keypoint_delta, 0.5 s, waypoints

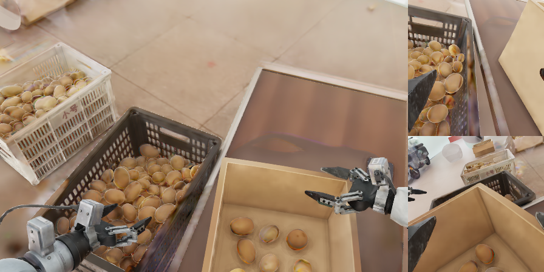R 234 669 466, -83 24 50, 55 29 78, 101. L -157 745 435, 55 40 73, 83 -27 -48, 101. Camera 926, 0 75 66, 100 0 0

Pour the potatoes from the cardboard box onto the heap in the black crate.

R502488559517537474457505445 L575453480472546492522525465
